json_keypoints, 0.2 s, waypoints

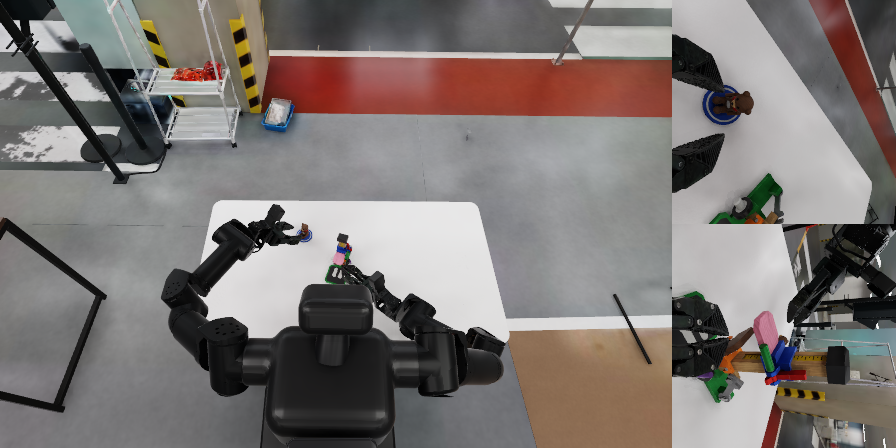R 449 -36 76, 71 66 -26, 68 -73 -1, 3. L 601 157 88, 47 -56 -68, -76 -65 0, 50. Camera -189 -4 1384, 54 0 -84, 1 -100 1
{"right": {"points": [364.1, -114.4, 107.4, 441.0, -27.1, 76.1, 456.7, -44.0, 76.0]}, "left": {"points": [544.2, 224.5, 169.6, 574.4, 134.9, 88.0, 627.4, 179.9, 87.8]}}

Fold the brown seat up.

{"right": {"points": [371.9, -118.7, 111.7, 449.6, -32.1, 80.4, 464.6, -48.4, 80.3]}, "left": {"points": [543.9, 224.6, 169.5, 573.7, 134.4, 87.9, 627.8, 180.6, 87.7]}}
